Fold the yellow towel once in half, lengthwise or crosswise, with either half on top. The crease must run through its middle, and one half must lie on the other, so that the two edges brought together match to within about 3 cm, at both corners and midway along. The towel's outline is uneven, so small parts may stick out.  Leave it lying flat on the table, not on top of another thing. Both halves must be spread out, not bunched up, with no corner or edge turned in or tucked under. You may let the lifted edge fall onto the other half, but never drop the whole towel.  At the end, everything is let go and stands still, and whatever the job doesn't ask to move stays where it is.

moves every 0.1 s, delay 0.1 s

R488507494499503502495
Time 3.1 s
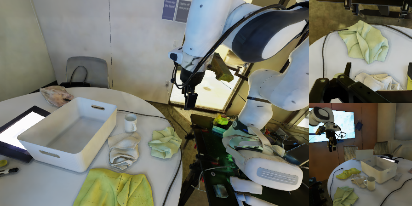C533 R542567358515595527500527404087e642458360

R477514487498506503495
R467520481497508504500
R472517484498507502500
R467517482497508502495
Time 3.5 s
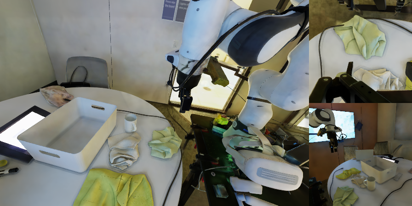C533 R538570355512596525495525403082e638457360

R463517481497509503495
R457519479497510504500
R466515484498508502500
R464516484498508502495
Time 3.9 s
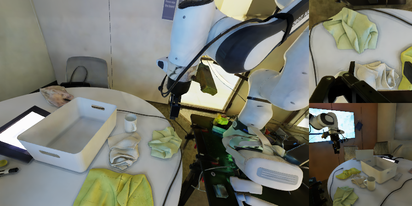C533 R529576350510597520487521403077e628457361

R461517484498508503495
R456519482498509505500
R465515487499507503500
R464516486499508503495
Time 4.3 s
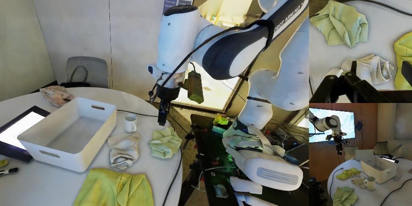C533 R520581345508598516479517404072e617459362

R461517484499508503495
R456519481498509505500
R465515485499507503500
R464517484499507503495
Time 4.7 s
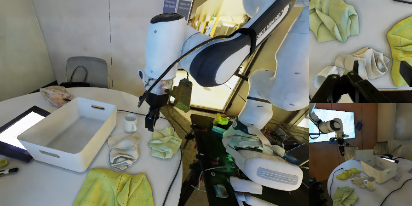C533 R511586340505599513471514405067e608462362

R461518483499508504495
R456520479498509505500
R465516483499507503500
R464518483498507503495
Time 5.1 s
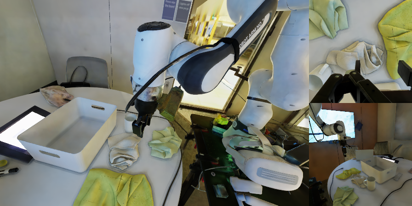C533 R502591336502599510463510407062e598465363

R461519482498508504495
R456521480498509505500
R464517485499507503500
R463518485499507503495
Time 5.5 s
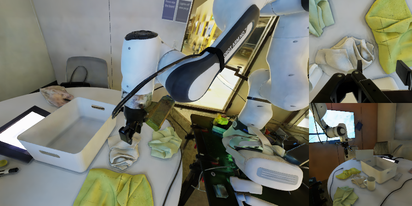C533 R492597330499600506456505411057e589471363

R459519484499508504495
R454521482499509505500
R463517486500507504500
R462519484499507504495
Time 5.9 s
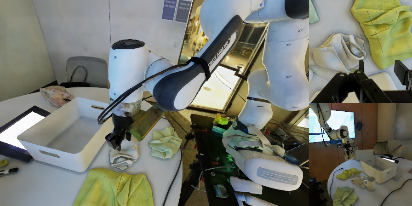C533 R484602326496600504450501414052e582476362

R459520483499508505495
R454522481499509506500
R463518486500507504500
R462521486499508504495
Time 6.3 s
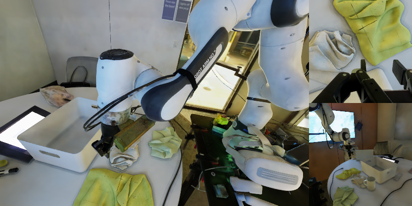C533 R474608320492600501443496418047e575483359

R460523485499509505495
R456526484499510506500
R456533485500507505500
R458537486500504503500
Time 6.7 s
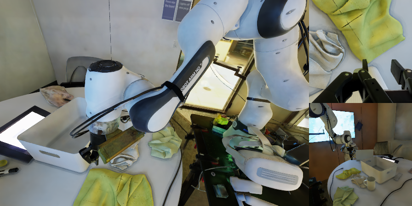C533 R466614316488599500436492423041e568491357

R461538489501502502500
R468528493
R472525495
R476521496
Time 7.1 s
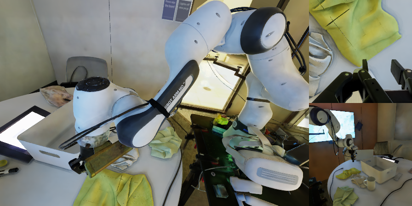C533 R459624313488599499435491424042e563501355

R478518497
R480517498
R482514499
R484512500
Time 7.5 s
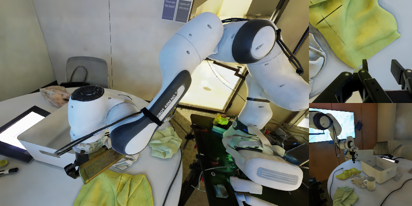C533 R456629312487599498435490425042e560507353

R485511500
R486510500
R487510500
R488509501503500501500
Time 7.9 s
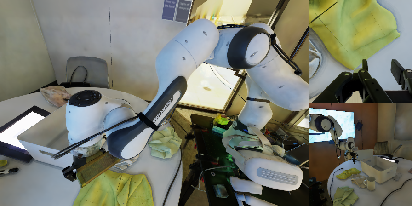C533 R454632312487599498435490425042e559510353

R490506501503500501500
R491503502503500500500
R492501502
R492500502503500500500
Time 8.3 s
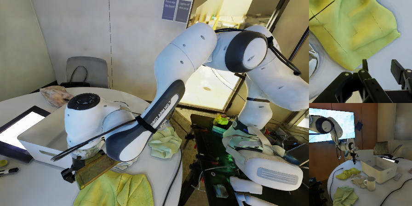C533 R453634312486599498435490425042e558512352

R493500502503500500500
R494501502503500500500
R495501502503500500500
R495501503503500500500
R495501503503500500500
R495500503503500500500
R495500503503500500500
R495500503503500500500
R495500503503500500500
R495500503503500500500
R496501502
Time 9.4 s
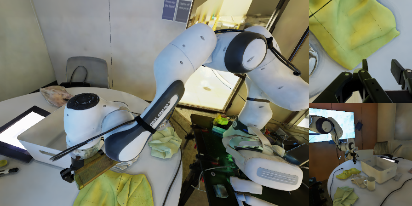C533 R452634312486599499435490425042e558513352

R496501501
R498501500
hold
hold
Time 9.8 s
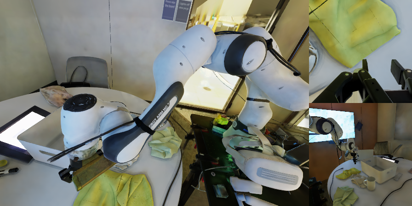C533 R451634312486599501435491424042e558514351

hold
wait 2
R498515500
R495530499
R494537498
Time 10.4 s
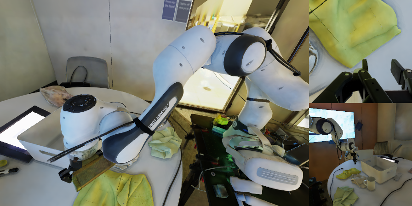C533 R451635312486599501435492425042e557515351

R491545497
R488548496
R487543495
R486541495
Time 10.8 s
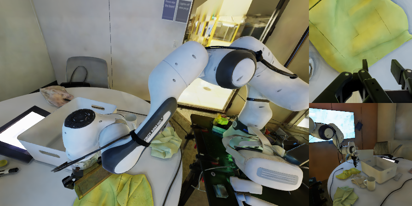C533 R451649312488599502434494425042e555526350

R485538496
R485532496499499503500
R486526497499499502500
R490518498
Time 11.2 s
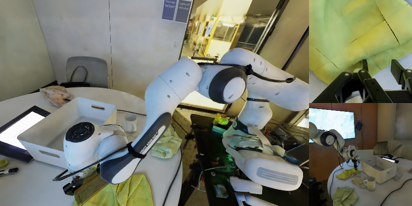C533 R449657312487599502434493425042e554535348

R494515499
R498512500499498500460
R500511501499498500460
R501510501499498500460
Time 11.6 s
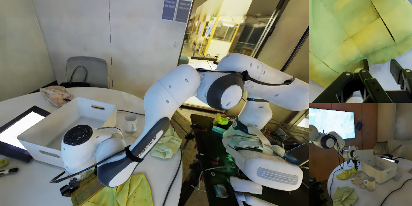C533 R447659311486599502433492426034e555540348

R502510500499498500470
R502510499499498500478
R503511499499498500487
R503510499499498500490
